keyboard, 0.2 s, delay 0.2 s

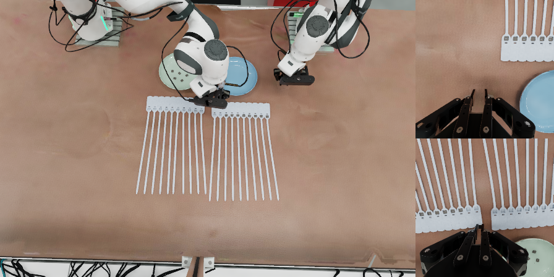R 35 977 492, 1 100 3, -99 0 15, 12. L 349 982 585, 0 100 1, -100 0 3, 27. Camera 1022, 1 95 31, 100 -1 0

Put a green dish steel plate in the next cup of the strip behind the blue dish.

R> d2 f7 s4 L> x1
